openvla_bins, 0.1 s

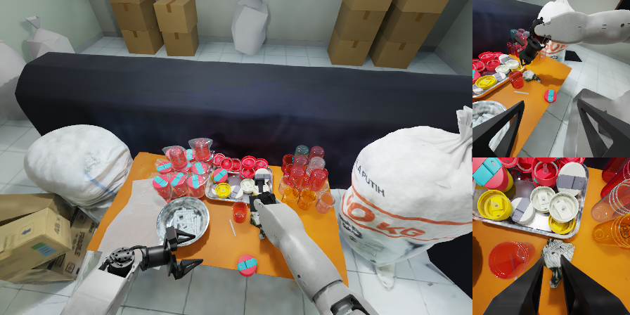R 104 209 970, -3 21 98, 100 -7 4, 28. L -131 294 684, 88 2 48, 39 56 -73, 89. Base. Camera 999, 0 -66 -75

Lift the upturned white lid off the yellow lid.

128 128 128 128 128 128 80 128 128 128 128 128 128 252 132 128 128
